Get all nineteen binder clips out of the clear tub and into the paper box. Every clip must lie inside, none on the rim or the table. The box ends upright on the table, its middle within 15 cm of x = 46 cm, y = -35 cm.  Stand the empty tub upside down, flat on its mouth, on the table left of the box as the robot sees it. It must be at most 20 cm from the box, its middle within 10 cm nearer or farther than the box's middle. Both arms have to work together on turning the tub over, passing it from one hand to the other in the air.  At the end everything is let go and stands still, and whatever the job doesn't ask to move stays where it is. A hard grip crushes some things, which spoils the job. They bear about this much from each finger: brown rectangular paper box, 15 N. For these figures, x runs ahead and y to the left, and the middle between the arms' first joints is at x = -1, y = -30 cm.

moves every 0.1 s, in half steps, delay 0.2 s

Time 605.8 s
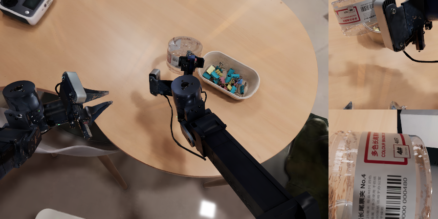C568 R510658346501537593505407537068 L461650317586528542545499411026

R477562504490472492490
R488552503494482494490
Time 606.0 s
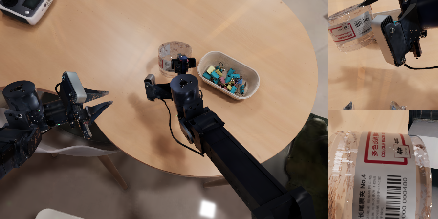C568 R506663346491542590497409542068 L461650317586528542545499411026

R492540502498488497490
R495528503500494500490
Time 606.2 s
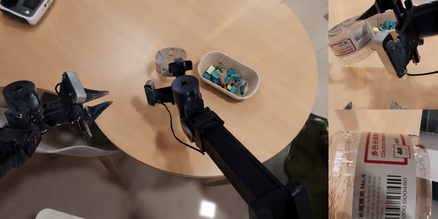C568 R504669346486546588492411546068 L461650317586528542545499411026

R497526502
R499524498500496500521
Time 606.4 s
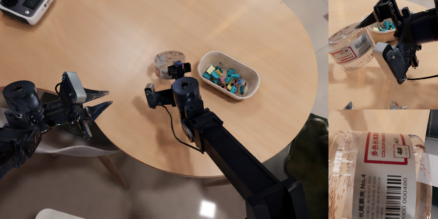C568 R504672346484547587491412546068 L461650317586528542545499411026

R500522496497496499521
R500522496496496498517
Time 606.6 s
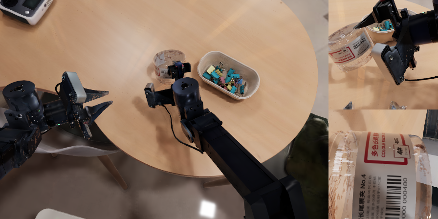C568 R504672347484545588491411544070 L461650317586528542545499411026

R499512498
R499508498
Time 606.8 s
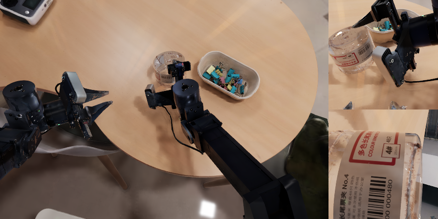C568 R504674347484545588491411544086 L461650317586528542545499411026

R499508498
R499508498
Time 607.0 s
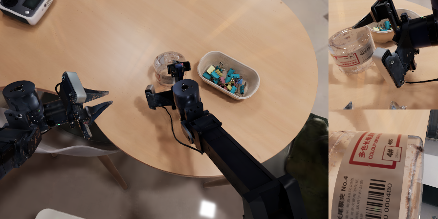C568 R504674347484546587491411545087 L461650317586528542545499411026

R499510498495496499500
R498512501492496498500
R499520503487498498500
R499530503485498498500
